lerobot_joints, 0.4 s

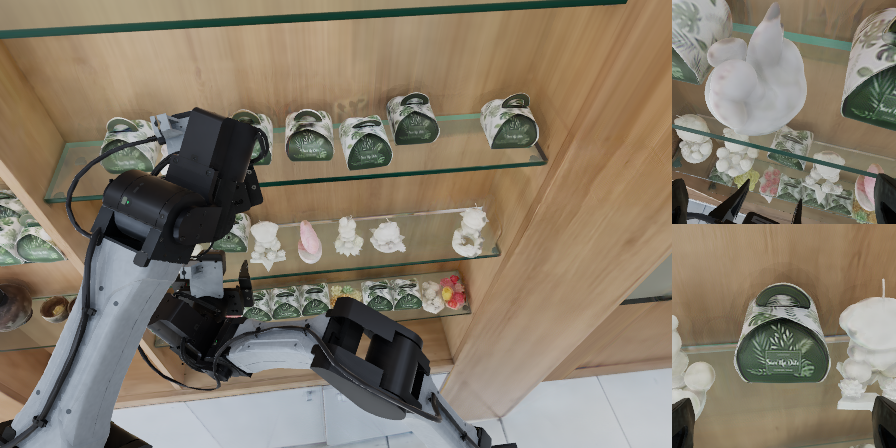R joints 64 123 84 9 67 29, 363 163 58, 98 -10 -20, -10 -99 0, 87. L joints -33 87 119 -78 -37 -33, 332 138 308, 79 21 -57, 26 -96 1, 93. Camera -118 1 761, 62 -7 -78, -11 -99 0
{"right_j1.pos": 64.2, "right_j2.pos": 122.7, "right_j3.pos": 83.9, "right_j4.pos": 8.6, "right_j5.pos": 67.1, "right_j6.pos": 28.5, "right_grip.pos": 88, "left_j1.pos": -32.8, "left_j2.pos": 87.4, "left_j3.pos": 118.9, "left_j4.pos": -77.6, "left_j5.pos": -37.5, "left_j6.pos": -32.8, "left_grip.pos": 94}

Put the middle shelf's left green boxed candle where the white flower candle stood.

{"right_j1.pos": 62.7, "right_j2.pos": 124.2, "right_j3.pos": 85.1, "right_j4.pos": 9.0, "right_j5.pos": 66.1, "right_j6.pos": 26.3, "right_grip.pos": 88, "left_j1.pos": -30.6, "left_j2.pos": 86.9, "left_j3.pos": 117.5, "left_j4.pos": -77.7, "left_j5.pos": -37.2, "left_j6.pos": -32.3, "left_grip.pos": 95}
